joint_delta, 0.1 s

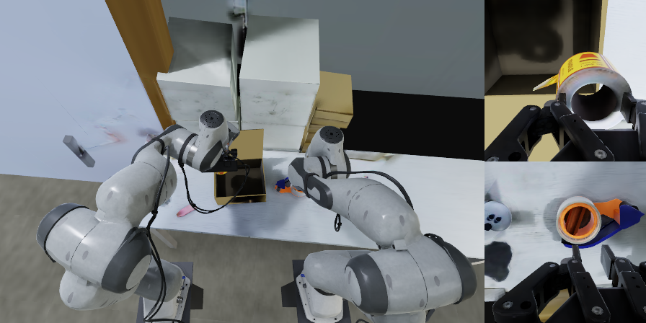R joints 0 -23 7 -160 3 141 16, 385 -265 176, 9 -1 -100, 17 98 1, 27. L joints -19 -11 -9 -142 1 136 -30, 426 88 212, 10 0 -99, -3 100 0, 56. Camera -94 10 1211, 46 -1 -89, -1 -100 0

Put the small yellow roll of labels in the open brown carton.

R501578516527503518530499 L488513475506502505452459
